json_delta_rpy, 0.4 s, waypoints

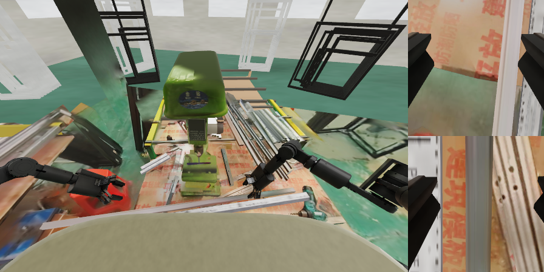R 445 -250 116, -4 26 -97, 99 15 0, 61. L 399 412 210, 14 -47 -87, -97 -25 -3, 56. Base. Camera 116 1 869, 72 0 -70, 0 -100 0

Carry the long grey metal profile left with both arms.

{"right": {"position": {"x": -0.2, "y": 0.2, "z": -0.1}, "rotation": {"roll": 0.0, "pitch": 0.1, "yaw": 0.0}, "grip": 0.80}, "left": {"position": {"x": -42.4, "y": 129.2, "z": -57.7}, "rotation": {"roll": 12.3, "pitch": 3.5, "yaw": -3.5}, "grip": 0.74}}
